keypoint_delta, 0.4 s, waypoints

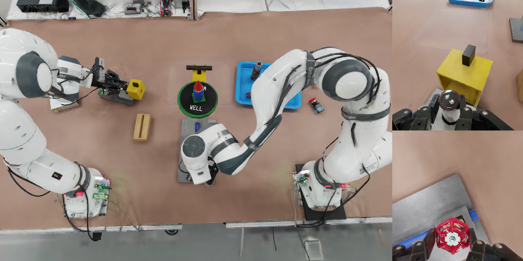R -17 1039 225, 0 100 2, -43 1 -90, 48. L -379 1038 652, 75 64 14, 19 0 -98, 29. Camera 1120, -2 93 37, 100 2 0

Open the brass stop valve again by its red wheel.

R499501501511500522490500479 L499507500495500529506500472
